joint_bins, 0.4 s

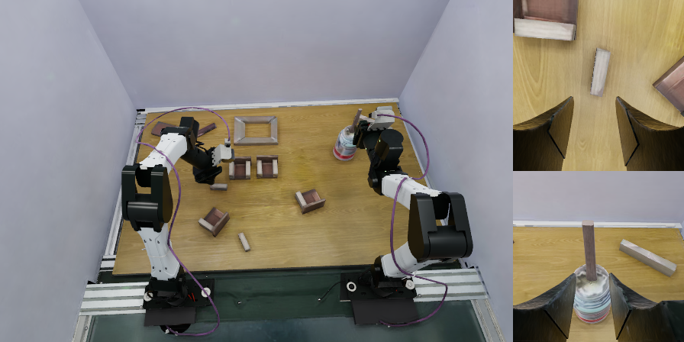R joints -1 87 42 42 -2 0, 464 -303 208, 100 3 -7, 3 -100 1, 34. L joints -8 112 86 -57 30 77, 376 206 76, 3 -52 -85, -100 -9 2, 44. Camera -171 49 970, 53 0 -85, -4 -100 -2

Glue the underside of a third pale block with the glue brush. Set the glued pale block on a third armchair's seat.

129 148 132 145 128 126 142 125 136 125 130 129 146 136
